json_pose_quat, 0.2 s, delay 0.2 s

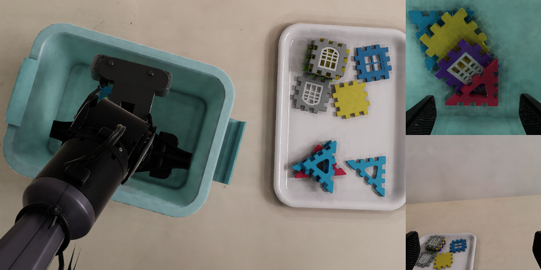R 188 -281 225, 99 11 -12, 9 -99 -12, 100. L 282 159 44, 0 2 -100, -20 -98 -2, 74. Camera 264 103 729, 5 -6 -100, 3 -100 7
{"right": {"position": [0.188, -0.281, 0.225], "rotation": [0.075, -0.748, 0.004, -0.660], "gripper": 0.100}, "left": {"position": [0.282, 0.159, 0.044], "rotation": [0.011, -0.995, 0.102, 0.001], "gripper": 0.074}}

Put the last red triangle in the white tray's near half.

{"right": {"position": [0.188, -0.282, 0.225], "rotation": [0.074, -0.747, 0.004, -0.660]}, "left": {"position": [0.270, 0.168, 0.028], "rotation": [0.022, -0.987, 0.139, 0.080], "gripper": 0.070}}
